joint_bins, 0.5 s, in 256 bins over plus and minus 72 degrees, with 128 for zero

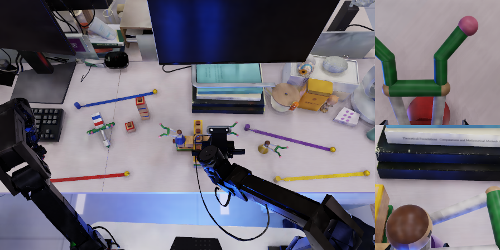R joints 48 95 51 3 40 27, 356 -63 115, 86 1 -51, 2 -100 3, 32. L joints 36 128 105 -68 -24 -98, 307 604 46, -29 31 -91, 74 68 0, 49. Camera 13 3 945, 43 4 -90, 4 -100 -3

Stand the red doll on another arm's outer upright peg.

128 130 125 132 128 128 57 128 128 127 128 128 128 27
